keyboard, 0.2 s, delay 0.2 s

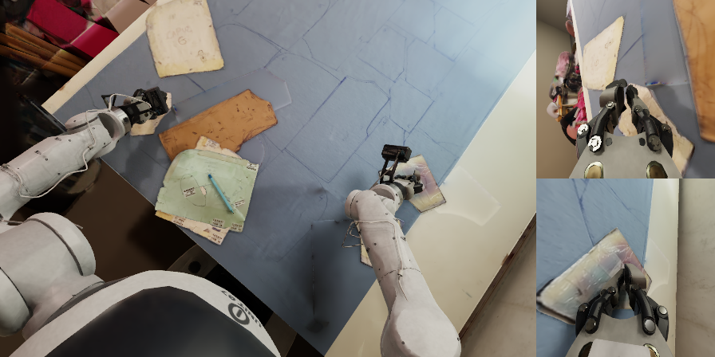R 430 862 208, 74 50 45, 66 -67 -34, 0. L -322 833 454, 49 50 71, 30 66 -68, 0. Camera 882, 0 97 23, 100 0 0

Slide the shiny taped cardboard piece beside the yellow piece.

R> d1 f2 w1
